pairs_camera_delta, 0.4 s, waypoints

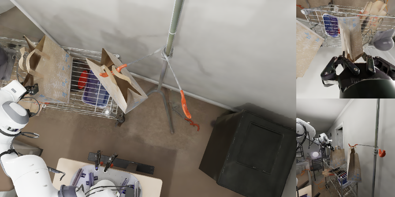R -587 -67 1153, 3 -35 94, -100 -8 0, 67. Camera 1469, 0 -14 -99

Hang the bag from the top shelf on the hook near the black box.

position x=-1 y=+0 z=-2 rotation rx=+0.0 ry=+0.1 rz=+0.0 grip=-50
